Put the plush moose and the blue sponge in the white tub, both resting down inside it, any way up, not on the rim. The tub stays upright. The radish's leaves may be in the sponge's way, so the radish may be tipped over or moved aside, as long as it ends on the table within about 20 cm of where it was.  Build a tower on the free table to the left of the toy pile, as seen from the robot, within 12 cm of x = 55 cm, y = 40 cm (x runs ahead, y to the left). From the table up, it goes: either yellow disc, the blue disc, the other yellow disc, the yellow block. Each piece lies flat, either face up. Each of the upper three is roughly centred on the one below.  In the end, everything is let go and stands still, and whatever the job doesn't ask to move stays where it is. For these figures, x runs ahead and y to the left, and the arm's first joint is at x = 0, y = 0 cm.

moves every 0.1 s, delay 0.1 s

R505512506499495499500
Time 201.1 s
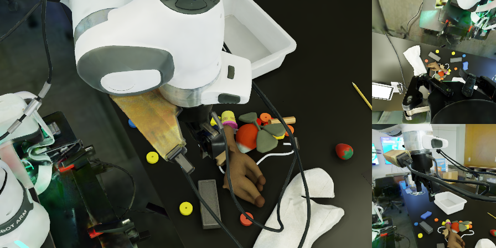C554 R502656358500599514437489577090e388561324

R510524512498490498500
R518540521497483497495
R523553526495478496495
R527560528495476496494
R529564527494475496500
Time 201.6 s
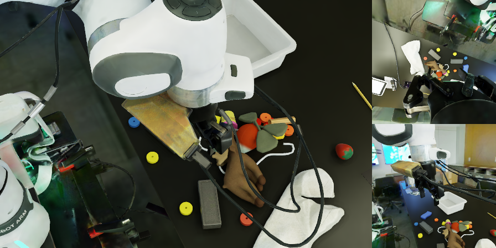C554 R505666364502599512426494566085e396560327

R531564526494474495495
R532563526494474495500
R532562527494474495494
R533561528495474496500
R535560530495474496495
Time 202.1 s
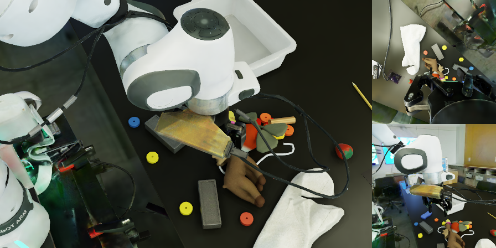C554 R514690375506600506408503540078e418558340

R537561530495475496500
R537562530495475495494
R537563531495474495500
R534563528495475495495
R531563524495476495500
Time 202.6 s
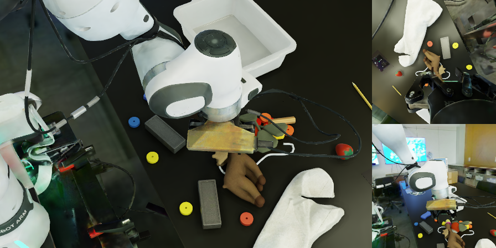C554 R523711385511599503401510508071e439565358

R527561518497484497500
R524558513498491498500
R521556508500496499500
R519555506
R516542504
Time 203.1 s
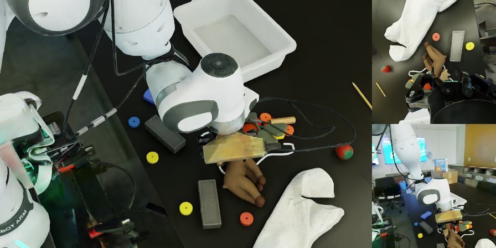C554 R528733391513599500401513492069e456578370

R514530503
R512516504
R511507505
R509501505
R508499504
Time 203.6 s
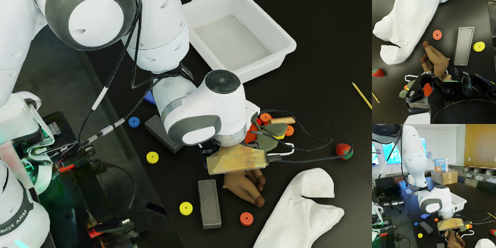C554 R530743391513599500401513492069e463586373

R506499503
R506499502
R505499502
R505500501
R503500501
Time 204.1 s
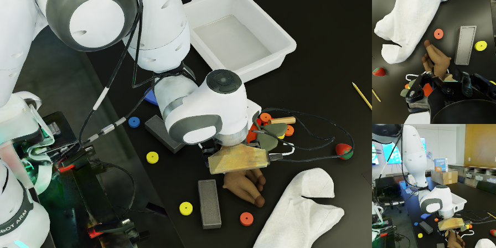C554 R531743392513599501401513491069e463587373

R502501501
hold
hold
hold
hold
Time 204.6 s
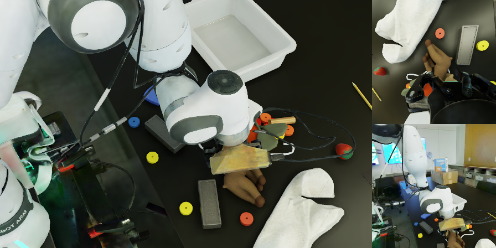C554 R532743392514599501401514491069e464588372

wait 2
R500509501500499500500
R501519503500497500500
R502525502
R504528501
R505527500
R506525501
R505520501
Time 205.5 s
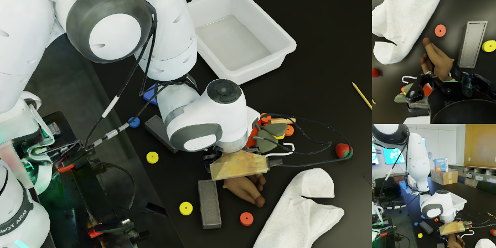C554 R532751392513599502402513489069e468593374

R505516502
R504511501
R503506501
R502503501
hold
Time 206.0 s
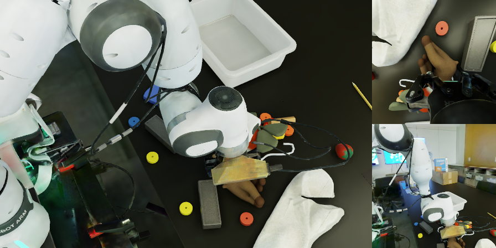C554 R533756393513599501402513489069e471598375

hold
hold
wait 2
R500500500500500500460
R500500500499500500460
R500500499499500500460
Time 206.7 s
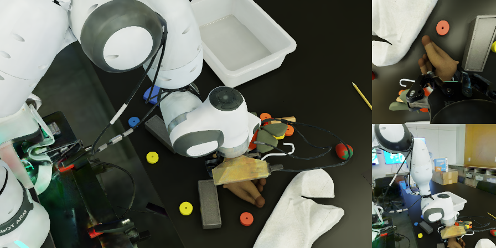C554 R533756393514599502402514489061e471598374

R498501499499500500460
R498501499499500500460
R498501498499501500460
R498501498499501500460
R498501498
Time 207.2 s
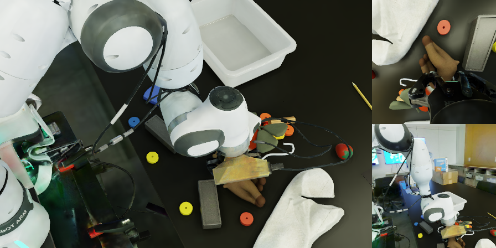C554 R534756393514599502402514488052e471598374

R498501498
R498501498
R498501498
R498498498
R498496498
R498490499
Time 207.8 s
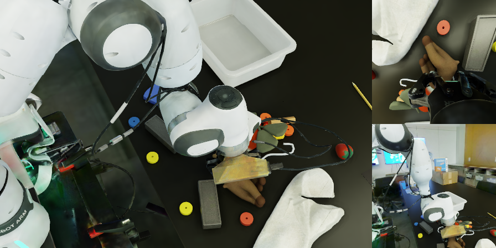C554 R534756393514599501402514489052e471598375

R498484499
R498468497
R497451496
R496430500
R493414503
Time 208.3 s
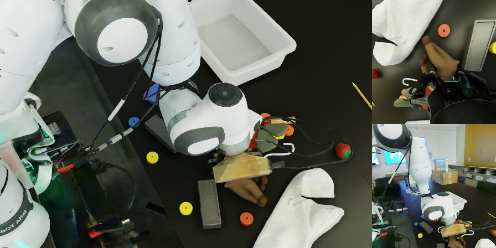C554 R535752392515599500402515489052e468594375

R492416524503495500490
R490424543505491499490
R490445561506487497490
R491463571506485497490
R493476576506484497490
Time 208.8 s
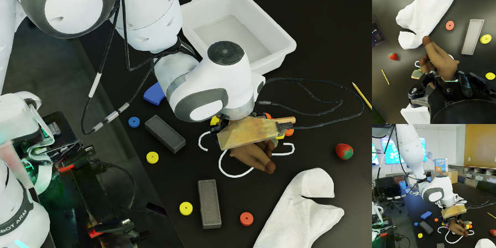C554 R535728405519598506404520481052e457580372

R499482578505484496490
R506482579506484495490
R510483580506484494490
R512485581506483493490
R514487582506483493490
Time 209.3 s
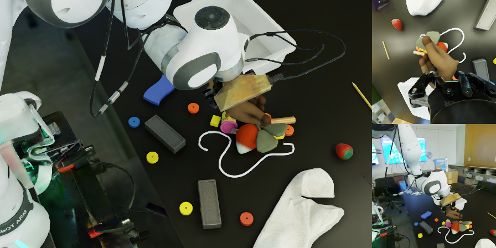C554 R532722433522596516410526465052e454581377

R514489584506482493490
R515490585507482492490
R516492586507482492490
R516493586507482492490
R517495587507482492490
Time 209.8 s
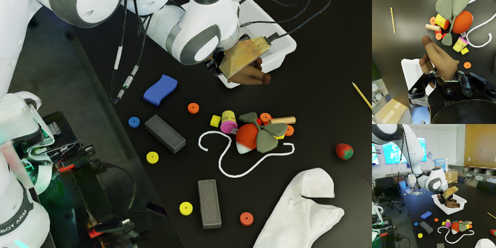C554 R533719462525593527420535451052e456588384

R517495588507482492490
R517496589507482492490
R517497589507482492490
R517497589507482492490
R518498589507482493490
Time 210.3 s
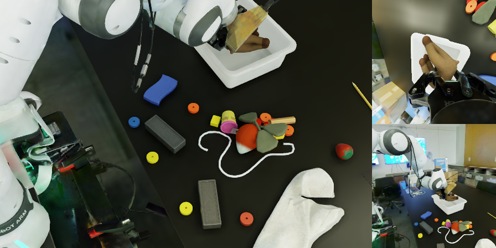C554 R534720492526589539435546439052e460602393

R518507582506483494490
R519516574506485494490
R519531553505490495490
R518542536504494497490
R517549522503496498490
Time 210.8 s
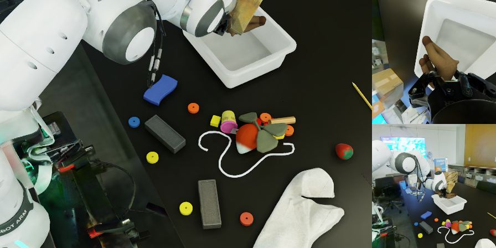C554 R535727515524585547449552432052e462623400

R516549515502497498490
R516538512502498498490
R516527511503498498490
R515515511503499499490
R514507511503499499490
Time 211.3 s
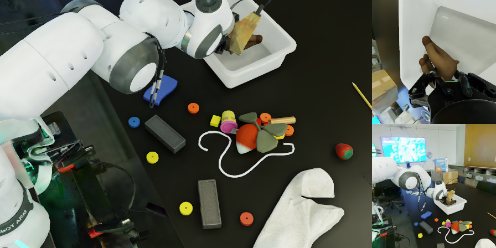C554 R535748517524585548450553431052e462644403

R513501510
R512497509
R512494508
R511493506
R511491505
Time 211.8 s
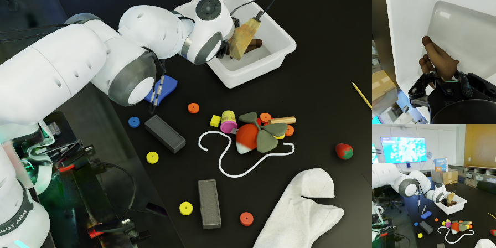C554 R536753518524584548450554432052e460653403

R510490505
R509490504
R509490504
R509490504
R508490503
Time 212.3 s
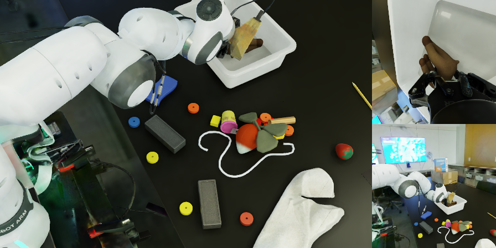C554 R537753519524584549451554432052e460654403

R507493501
R504497500
hold
R498501500
R497501501
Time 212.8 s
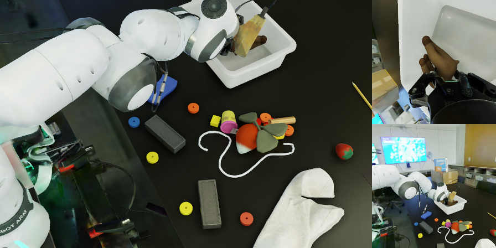C554 R539751519524583550452555432052e461655402

R498500501
R498499501
hold
hold
hold
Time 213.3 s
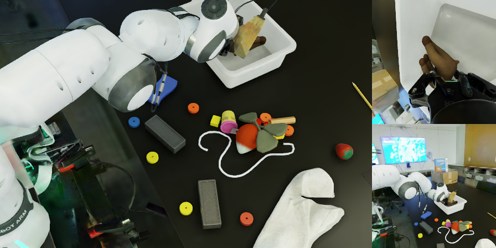C554 R539751520524583550451555432052e460656402

hold
hold
hold
hold
R501499499499500499522
R501499499499500499522
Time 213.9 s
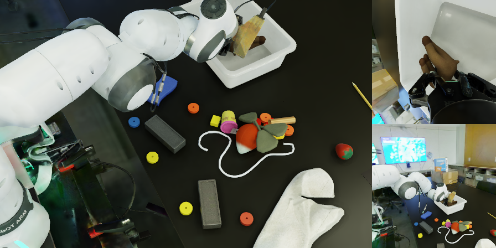C554 R539751520523583550451555432052e460655402

R501499499499500499522
R501499499500500500515
R501499499500500500506
hold
hold
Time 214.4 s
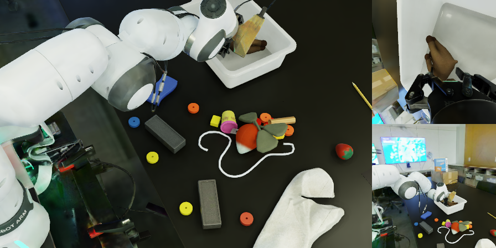C554 R539751520524583550452555432073e460655402

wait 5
R500498500
R500496500
R499487500
R499480499
R497466496
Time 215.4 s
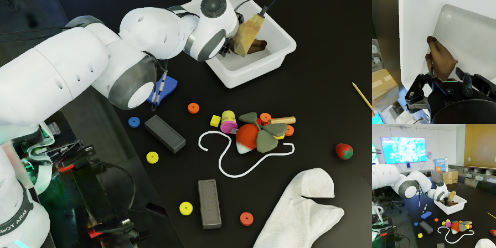C554 R539749520524583550452555432073e461652402

R495455493
R488446486498508505500
R482441480497516509500
R471448472497522512500
R461457466497524513500
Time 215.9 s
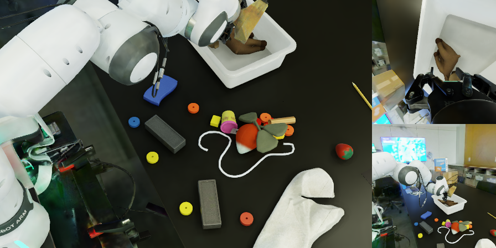C554 R539733518525583549446554436073e462634402

R453473462497525514500
R449485460497526513500
R447495459497526513500
R445499460497526513500
R443502462498526513500
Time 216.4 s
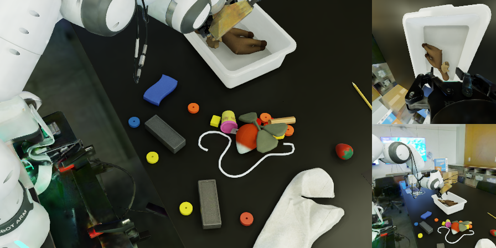C554 R526724506525589538421542456073e453609403

R444502464499526512500
R443504464499525512500
R443506464499525511500
R443509464499525511500
R443512464499524511500
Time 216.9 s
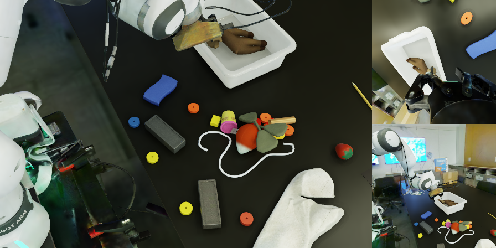C554 R508727490522594528405527484073e442596403

R442514464499524512500
R443516465499524511500
R445516466500524511500
R446516467500524511500
R450518473500523511500
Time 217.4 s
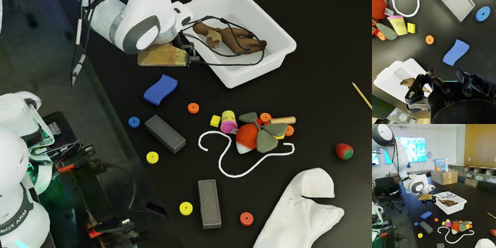C554 R490735474515597519402512516073e434590402

R453520479500522511500
R459529490501518509500
R465537498501514507500
R476533507501508504500
R486529513501504502500
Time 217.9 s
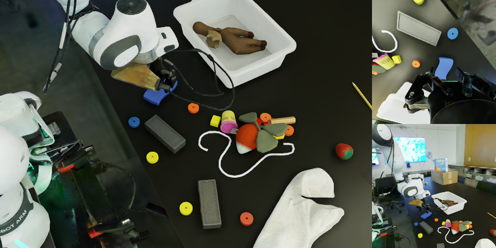C554 R476743462508599514408502540073e432589402

R493521517
R495515520
R496510523503501501500
R496508523503500501500
R495508523503500501500
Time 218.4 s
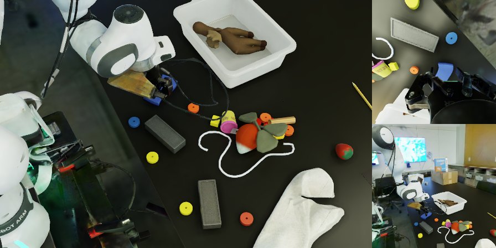C554 R474748460509599513409502542073e433592404

R495508522503500501500
R495508522503500501500
R496508519
R499506514
R501504508
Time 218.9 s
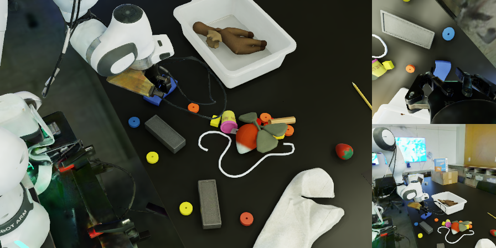C554 R473750464508599515409501542073e434594405

R502501503
hold
R500497499
R499497499
R498497499
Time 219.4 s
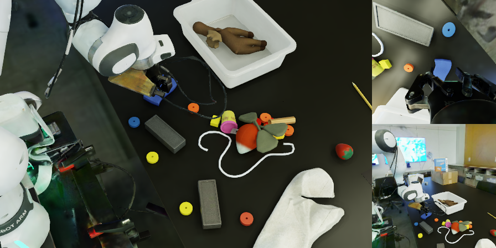C554 R473751466508598516410500543073e434596406

R498497499
R499497498
R499497498
R499497498
R499497498
R499505498
R500512498499499500500
R501519499
R502525501
R503526502
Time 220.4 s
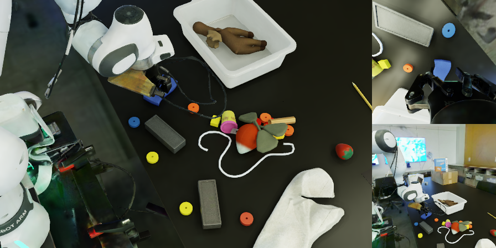C554 R473752465507599515409500542073e435596406

R504524505
R504520506
R504515506
R504512506
R504509505
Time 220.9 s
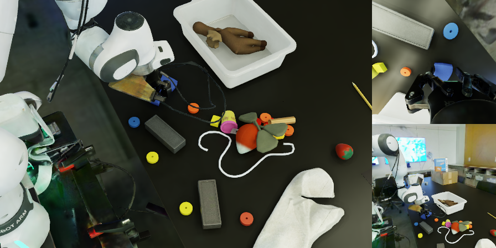C554 R473756465507599515409501541073e436600408

R504509505
R503508504
R503509504501500500460
R503508503501500500460
R502507502500500500460
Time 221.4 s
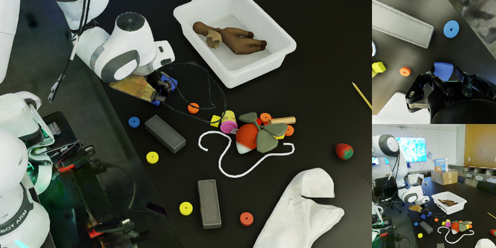C554 R473757466507599515409500542065e436601408

R502504501500500500460
R501501501500500500460
R500499500500500500460
R500499500500500500460
R500499500500500500460
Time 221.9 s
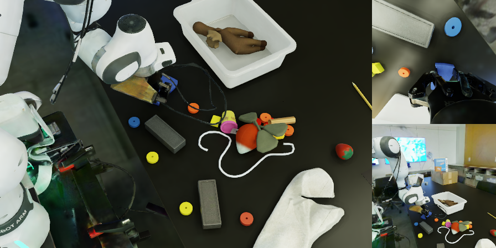C554 R474759466507598516409500542050e437602408

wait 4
R499498499
R499496499
R501480500
R502465500
R505443501
R505427499
R511422500498502502490
R516422502497504502490
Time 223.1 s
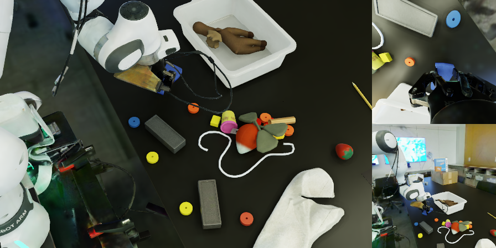C554 R478747470509598518409501542050e435596405

R529437506497512503490
R540453511497518503490
R550471518497522502490
R557484525497523501490
R560494530497523501490
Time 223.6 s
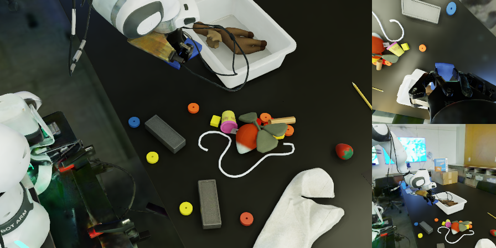C554 R493726476510598516418499557050e431587400

R563501534497523501490
R565505536497523501490
R567507537498522500490
R569509538498522500490
R569511538498523500490
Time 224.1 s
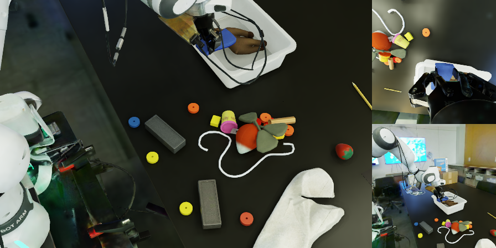C554 R516723486514598512437499578050e437600406

R559522535498520501490
R549533531498516500490
R531546524498510500490
R518554517498505500490
R508558513498502500490
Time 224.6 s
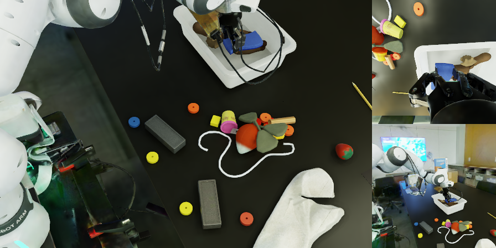C554 R535732495515598509455499589050e448622411

R502557511
R500546510
R500537509
R501525509
R501517508
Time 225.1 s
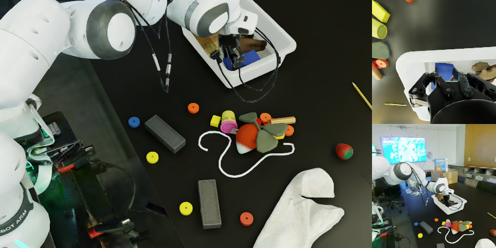C554 R536752496516598507455501589050e451641411

R501511507
R500508506
R499505505
R498503504
R497501503
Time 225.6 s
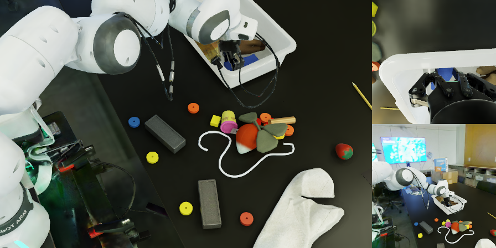C554 R537757497516598508455500589050e453649409

R497500503
R497499502
R497499502
R496499501
R497499501
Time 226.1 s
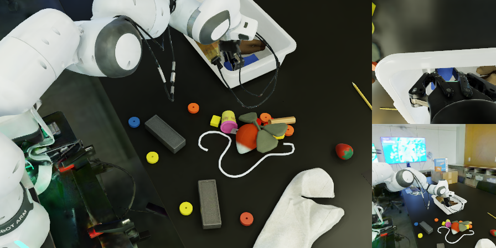C554 R537758497516598508455500589050e453651408

R498500501
hold
hold
hold
hold
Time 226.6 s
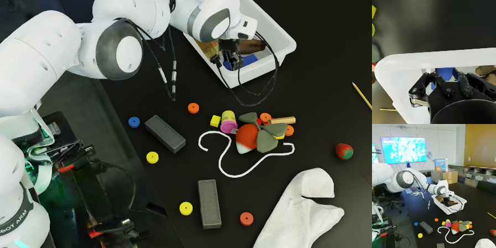C554 R536757498515599507456500590049e454652408

hold
hold
R500499500500500500516
R500499500500500500516
R500499500500500500516
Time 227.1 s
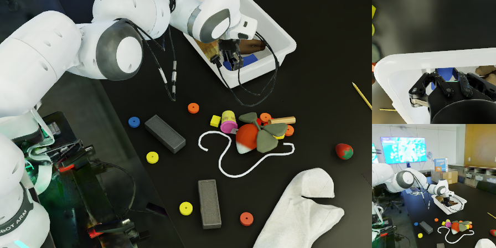C554 R536758498515599507456500590052e454652408

R500499500500500500510
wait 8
R500497500
R500495500
R500487500
R499480499
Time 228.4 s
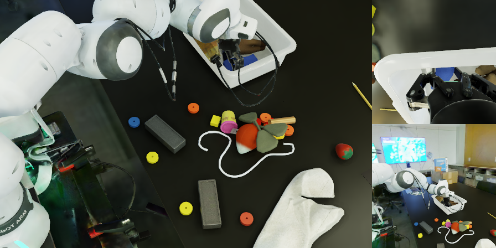C554 R537757498515599507456500590065e454651408

R499466498
R497455497
R495439496
R493429493
R487429478498500502500
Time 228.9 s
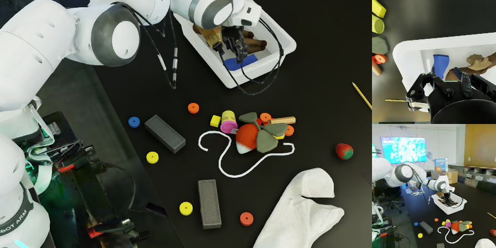C554 R539743501517598509457499590065e453641409

R482433461497500503500
R475456438496501504500
R469476422496502504500
R465493412497503504500
R462502407498503504500
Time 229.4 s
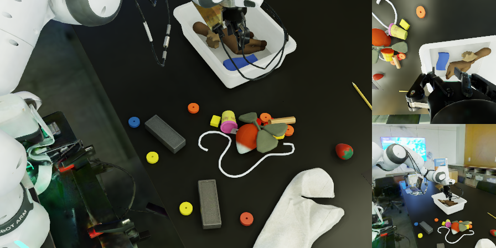C554 R537724490515599507461499592065e448615409

R461504407498503503500
R461502408499504503500
R462500411500504503500
R463500412501504503500
R464500414502504503500
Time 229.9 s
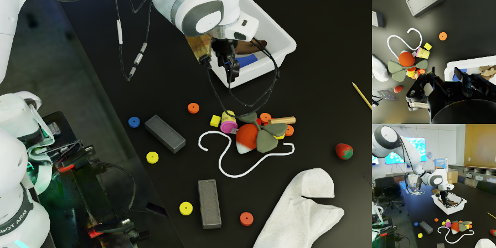C554 R528728460511599502466502594065e443597402

R466502415502505503500
R468502416502505503495
R469503416502505503495
R470503417503504502494
R470503419503504502500
